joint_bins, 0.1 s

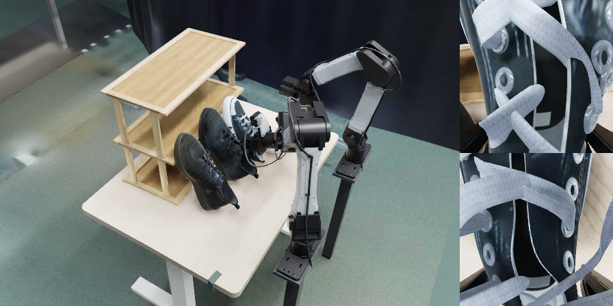R joints -3 82 42 -49 -2 -50, 217 -234 40, 3 3 -100, 73 -68 0, 80. L joints -55 110 48 28 -53 -23, 352 -42 91, 94 5 -34, 2 -100 -9, 60. Camera -190 950 1048, 38 -63 -67, -85 -52 0

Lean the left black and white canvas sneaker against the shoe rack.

128 128 129 128 128 128 196 128 128 128 128 128 128 49
